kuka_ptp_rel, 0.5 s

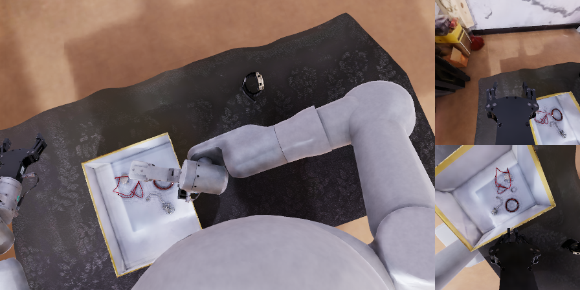R joints 54 17 -104 -97 93 48 -42, 261 50 147, 13 22 -97, 88 -47 1, 11. L joints 17 33 -12 -104 -26 39 -16, 456 365 265, 78 -15 -60, -17 -99 2, 69. Camera 142 -6 1194, 17 -6 -98, -32 -95 0

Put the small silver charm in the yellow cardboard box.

R: PTP_REL {A1 -4.52, A2 -8.70, A3 0.74, A4 5.64, A5 1.29, A6 -2.81, A7 -5.26}
R: GRIP(8.9)
